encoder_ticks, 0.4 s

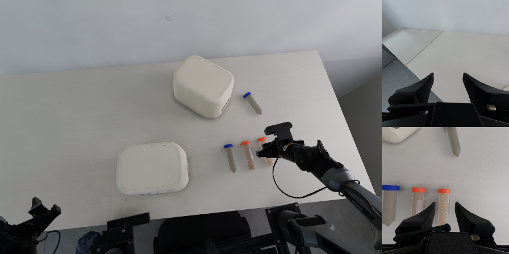R joints -4 83 -31 1 22 -7, 268 -320 65, 35 -4 -93, 4 -100 6, 46. L joints 23 38 -29 23 32 -13, 197 436 251, 66 51 -55, 48 -85 -22, 70. Camera 181 9 733, 31 -6 -95, -19 -98 0
2002,2994,1699,2054,2299,1963,46,2306,2476,1712,2308,2412,1902,70

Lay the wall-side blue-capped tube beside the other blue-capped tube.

1968,3196,1291,2140,2525,1783,46,2306,2476,1712,2308,2412,1902,70
